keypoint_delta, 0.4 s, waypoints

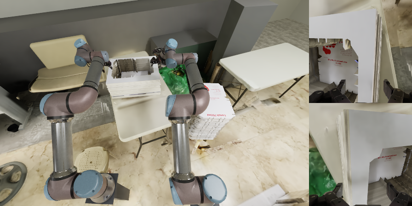R 1 730 993, -37 86 34, -93 -36 -10, 88. L -436 734 961, 34 92 21, -93 36 -9, 77. Camera 958, -2 79 62, 100 2 0

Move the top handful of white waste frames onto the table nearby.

R491560520501499501501499501 L510559511503500498495503498
